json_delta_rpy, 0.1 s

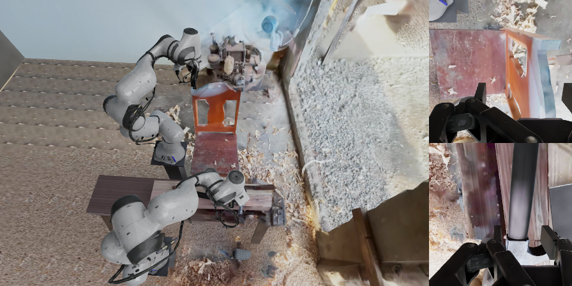R 407 -29 177, 1 0 -100, 11 99 1, 51. L 149 598 438, -2 3 -100, 1 100 3, 88. Camera 333 -379 1391, -3 51 -86, 100 7 0

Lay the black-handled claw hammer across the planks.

{"right": {"position": {"x": 0.4, "y": 2.2, "z": -1.5}}}
